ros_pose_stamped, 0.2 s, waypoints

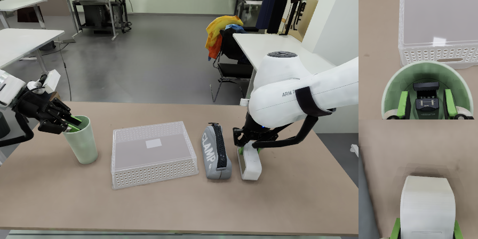R 411 -251 52, 0 0 -100, -8 -100 0, 48. L 416 321 148, 16 -66 -74, -97 -23 0, 35. Camera -62 3 566, 78 -1 -62, 0 -100 2
right_pose: {position: {x: 0.4114, y: -0.2511, z: 0.0522}, orientation: {x: -0.999, y: 0.040, z: -0.002, w: 0.000}}
right_gripper: {position: 0.0478}
left_pose: {position: {x: 0.4164, y: 0.3211, z: 0.1482}, orientation: {x: 0.730, y: -0.579, z: 0.285, w: 0.223}}
left_gripper: {position: 0.0350}

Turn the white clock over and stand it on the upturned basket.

right_pose: {position: {x: 0.4112, y: -0.2511, z: 0.0522}, orientation: {x: -0.999, y: 0.041, z: -0.002, w: 0.000}}
right_gripper: {position: 0.0079}
left_pose: {position: {x: 0.4163, y: 0.3218, z: 0.1504}, orientation: {x: 0.730, y: -0.580, z: 0.284, w: 0.223}}
left_gripper: {position: 0.0414}
